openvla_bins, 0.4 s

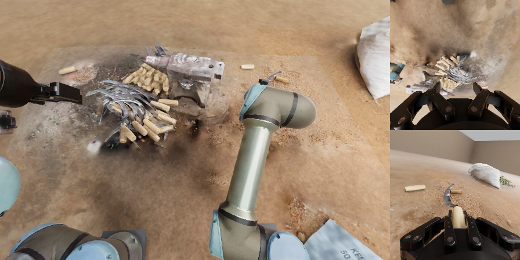R 471 -254 1108, 59 -27 76, 78 46 -44, 32. L -335 -75 426, -3 3 100, -100 3 -3, 88. Camera 957, 2 -50 -87

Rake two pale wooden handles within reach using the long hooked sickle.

140 95 151 129 125 123 1 128 128 128 128 128 128 255
